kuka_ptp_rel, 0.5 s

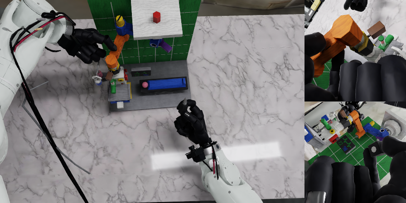R joints -97 -58 56 -90 68 -26 12, 417 -120 217, 35 35 87, -78 -40 48, 16, tips -12 -143 194, 0 -157 183, -30 -137 94, -13 -136 82, 2 -128 80. L joints 0 -69 19 -36 -66 38 -60, 566 73 304, -27 -96 3, 3 -4 -100, 20, tips -29 152 184, -20 169 179, -29 139 86, -18 136 76, 1 130 70. Camera 165 -24 1124, 29 0 -96, -2 -100 0

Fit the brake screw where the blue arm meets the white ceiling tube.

R: PTP_REL {A1 4.67, A2 -4.77, A3 -0.81, A4 -0.50, A5 13.08, A6 12.76, A7 7.31}
R: GRIP(0.0)
L: PTP_REL {A1 1.55, A2 -6.33, A3 2.18, A4 12.19, A5 2.10, A6 -3.62, A7 -7.78}
L: GRIP(0.0)
